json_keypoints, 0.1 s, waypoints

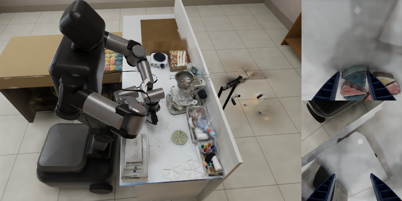R 204 -99 84, 0 0 -100, 49 87 0, 60. L 320 28 18, -8 22 -97, -95 -31 0, 45. Camera 312 -739 1142, 2 62 -79, 100 -2 0
{"right": {"points": [204.6, -99.8, 203.5, 184.4, -134.1, 83.5, 223.6, -64.6, 83.6]}, "left": {"points": [329.3, 1.4, 134.6, 289.2, 17.5, 18.0, 351.4, 37.8, 17.8]}}

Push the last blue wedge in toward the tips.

{"right": {"points": [204.1, -100.2, 203.5, 184.2, -135.0, 83.4, 223.4, -64.8, 83.5]}, "left": {"points": [330.4, 1.4, 133.8, 290.3, 17.7, 17.2, 352.5, 37.7, 16.9]}}
